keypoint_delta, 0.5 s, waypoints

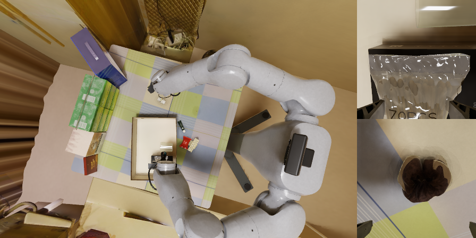R -122 1014 275, -25 93 26, -72 0 -69, 69. L -97 1027 -175, -19 98 0, 98 19 -2, 43. Camera 1134, 0 100 7, 100 0 0

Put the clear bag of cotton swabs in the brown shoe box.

R500500500503500503497500497 L494533492459492500543509498
